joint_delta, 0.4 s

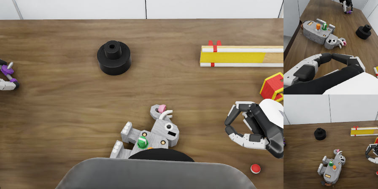R joints -40 -62 90 -33 26 12 -54, 365 -145 118, 16 88 -46, 96 -4 27, 0, tips -5 135 174, -4 152 172, -14 122 115, -33 124 111, -52 127 109. L joints -24 23 22 47 41 2 -18, 596 423 19, 46 -57 -68, 84 54 11, 67, tips 9 96 185, 8 183 179, 17 123 114, 36 124 110, 55 127 108. Camera -5 -6 864, 52 5 -85, 0 -100 -6

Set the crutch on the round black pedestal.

Rt500499501i500499500 L509490452348568599425481t500500500m500500500r500500500
